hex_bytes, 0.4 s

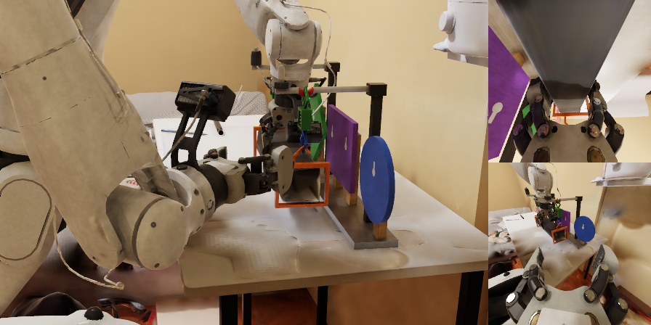R 20 230 775, 55 -7 83, 83 -2 -55, 100. L 84 349 1216, -4 98 17, -99 -2 -14, 68. Camera 445, 0 29 96, 100 0 0

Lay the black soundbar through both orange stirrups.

8008008008008008002BA93C7FB7C2800800800C65
